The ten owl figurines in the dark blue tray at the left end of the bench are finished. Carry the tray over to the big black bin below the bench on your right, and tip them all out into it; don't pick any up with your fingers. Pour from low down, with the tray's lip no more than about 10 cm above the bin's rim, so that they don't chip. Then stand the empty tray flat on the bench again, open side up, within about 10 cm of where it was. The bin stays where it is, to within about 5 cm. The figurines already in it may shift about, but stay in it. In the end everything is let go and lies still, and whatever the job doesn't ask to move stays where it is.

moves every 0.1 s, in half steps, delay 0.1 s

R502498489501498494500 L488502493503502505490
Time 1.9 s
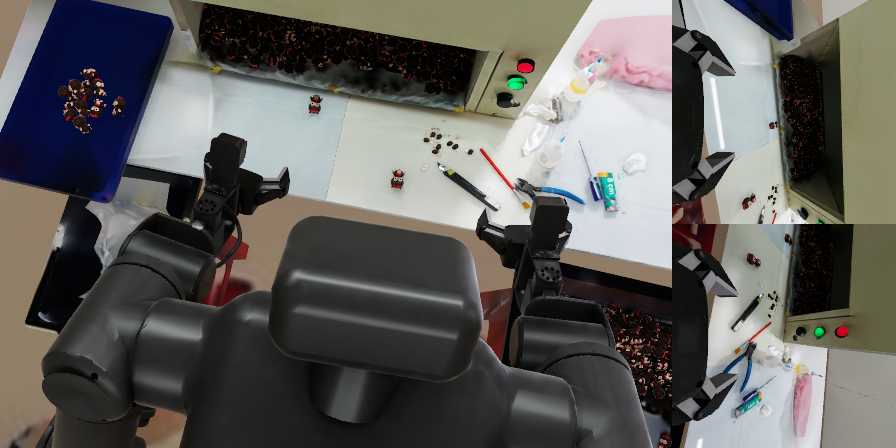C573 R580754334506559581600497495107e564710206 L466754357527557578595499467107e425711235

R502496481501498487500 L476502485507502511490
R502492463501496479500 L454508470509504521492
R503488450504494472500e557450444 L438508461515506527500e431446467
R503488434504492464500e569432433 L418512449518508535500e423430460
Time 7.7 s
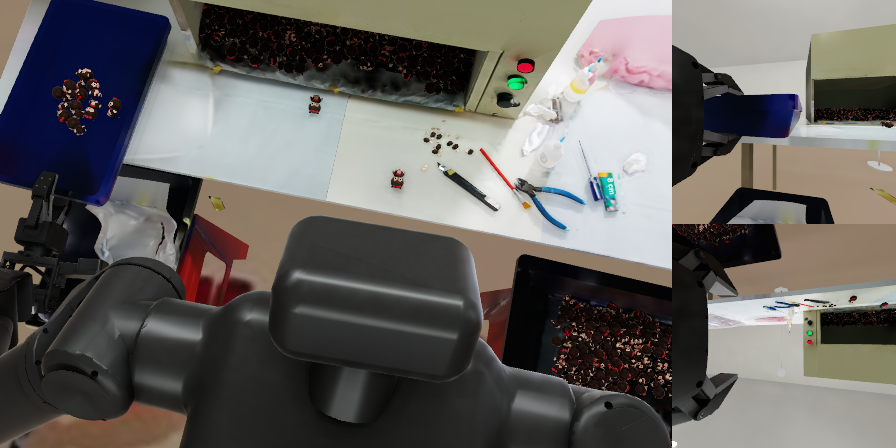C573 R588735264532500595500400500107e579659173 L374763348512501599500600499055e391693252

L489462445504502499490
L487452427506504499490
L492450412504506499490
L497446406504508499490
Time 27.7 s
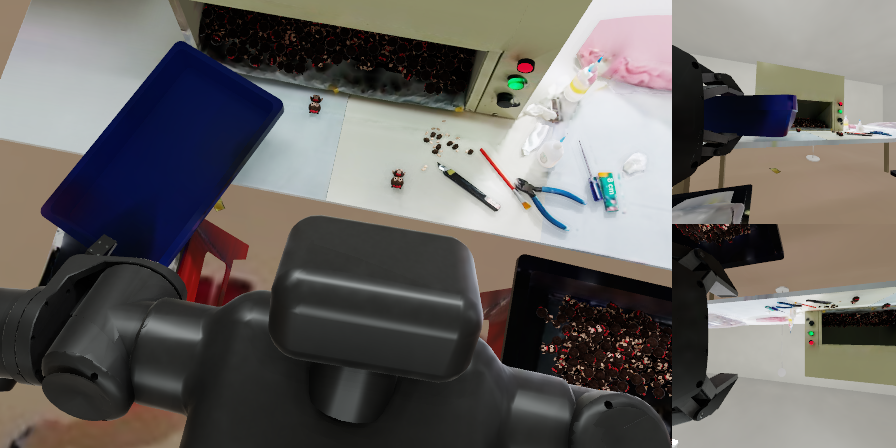C573 R590735263533500594500400500107e574658172 L409752316550497587505600500055e377669272

L334516538500460508490
L398520540501472504490
L448522569500480502490
L477518598502486501490
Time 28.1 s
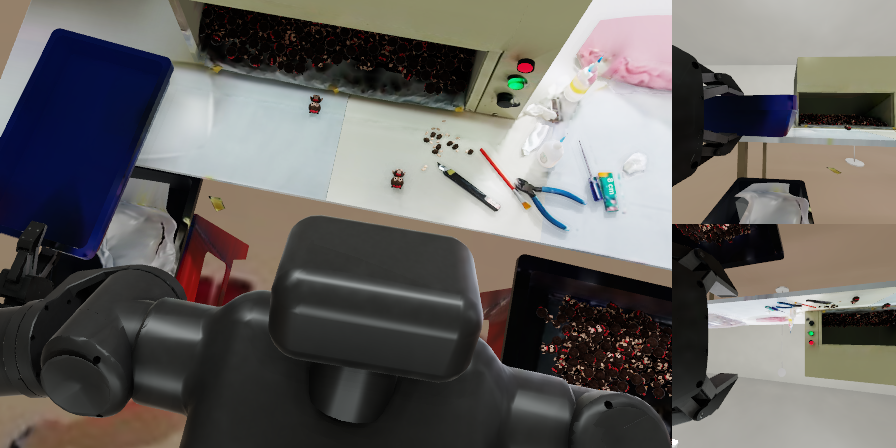C573 R590735263533500594500400500107e574658172 L376757324523500597502600500055e379675262

L495514604504492501490e521546503
L498516599502492501490e526550506
L494522573502492501490
L496526554
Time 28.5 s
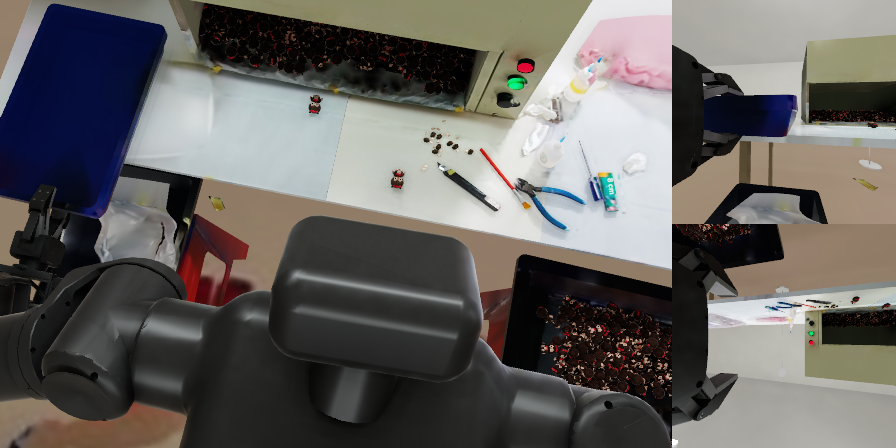C573 R590735263533500594500400500107e574658172 L375763344516500599501600500055e384685264

L497532531
L497530521498498500490
L495522515
L496516509
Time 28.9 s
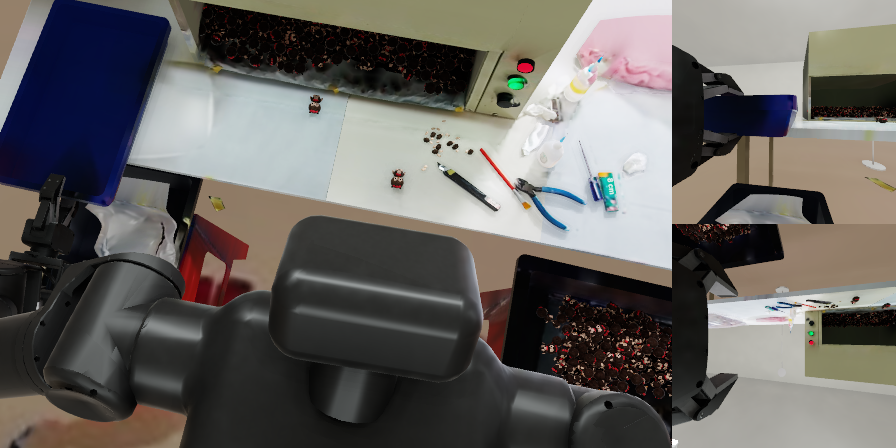C573 R590735263533500594500400500107e574658172 L375769350515500599501600500055e390693267

L495510505
L496508501
L498506499
L497506497
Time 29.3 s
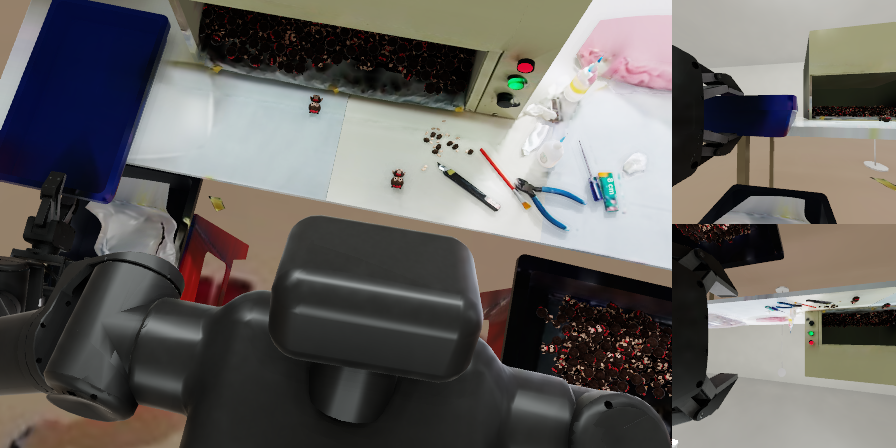C573 R590735263533500594500400500107e574658172 L375769351515499599501600501055e392696269

L497506497
L497506497
L497506497
L497506497
L500506498
L500506498
L499506496496500501540
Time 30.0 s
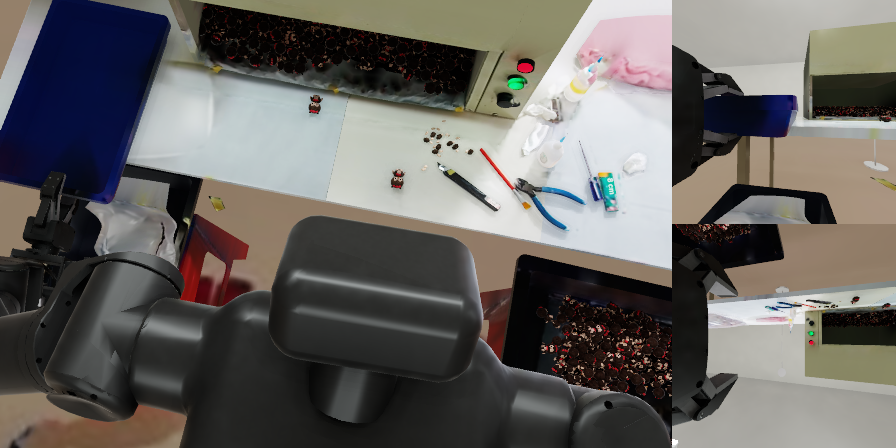C573 R590735263533500594500400500107e574658172 L375769351515499599501600501055e392696269

L499506496496500501540
L496504484498500500537
L495500477500500502517
L491502451
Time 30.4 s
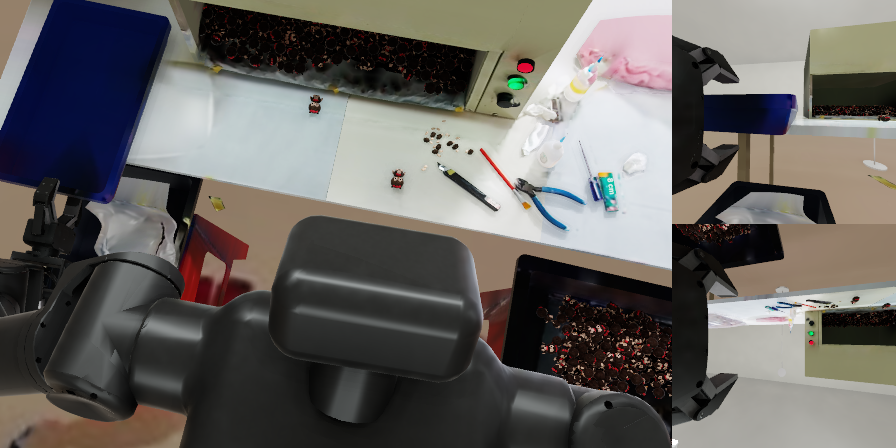C573 R590735263533500594500400500107e574658172 L375770350514500599501600499092e391695269

L487502433
L486504423
L486502423
L489502443
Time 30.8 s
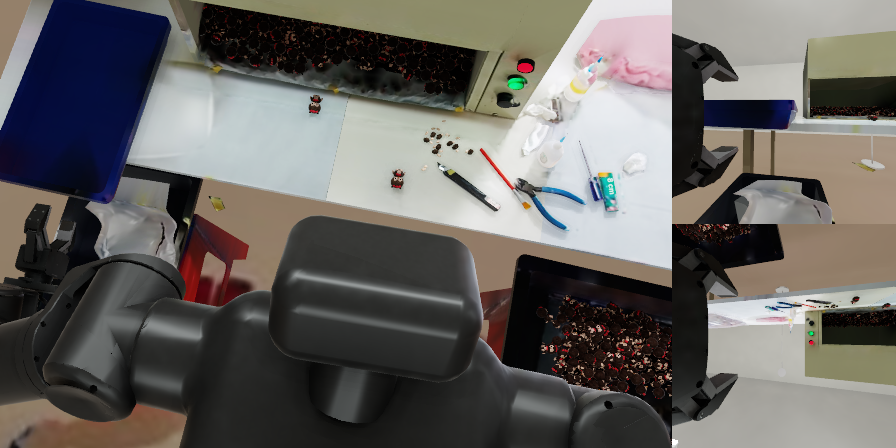C573 R590735263533500594500400500107e574658172 L373770336515500599501600500096e390693263

L491504463
L494502483
L498502492
L499502496
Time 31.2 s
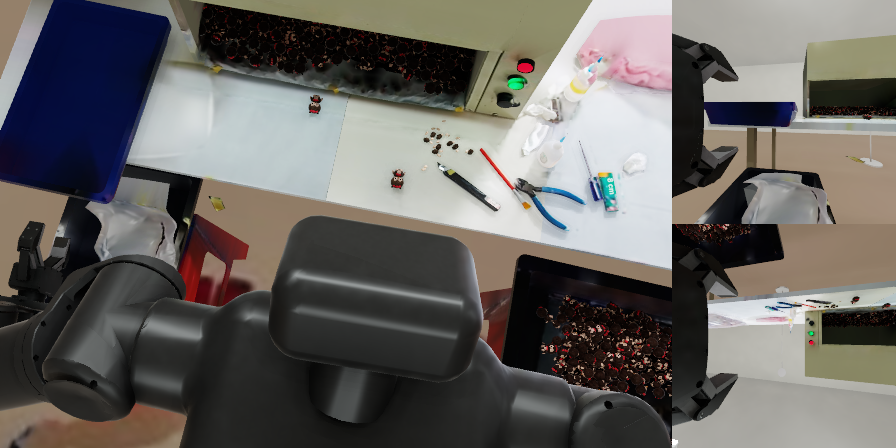C573 R590735263533500594500400500107e574658172 L372770330514500599501600500096e389693260

Le502502491
hold
L496500499
hold
